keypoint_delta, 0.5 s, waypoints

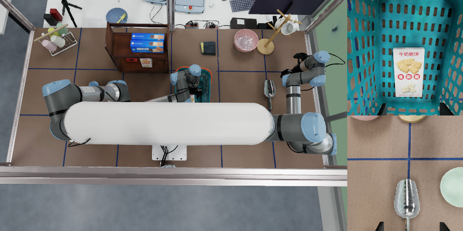R 817 1374 594, -13 99 3, 99 13 0, 87. L 141 1475 464, 0 95 -30, 100 0 0, 87. Camera 1611, 1 98 22, 100 -1 0

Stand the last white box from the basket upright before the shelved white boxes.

L498617502504493480495492480
